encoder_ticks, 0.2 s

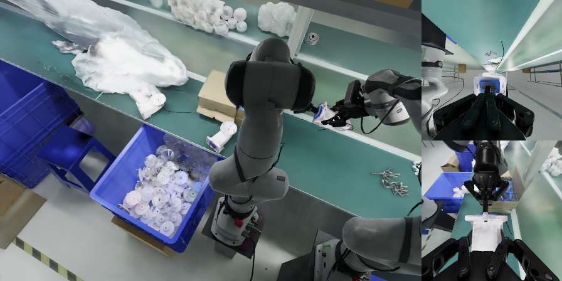R joints 8 -3 8 -136 51 131 -110, 470 35 653, 0 61 -79, 100 0 0, 64. L joints 19 9 -3 -133 -69 92 -37, 465 90 673, 0 -97 -25, 100 0 0, 1. Camera -329 188 1528, 46 23 -86, 45 -89 0
2135,2010,2138,504,2634,3533,791,64,2262,2153,2013,531,1268,3095,1631,1

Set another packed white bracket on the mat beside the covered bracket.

2135,2010,2138,504,2634,3533,791,24,2253,2146,2007,512,1240,3125,1640,0
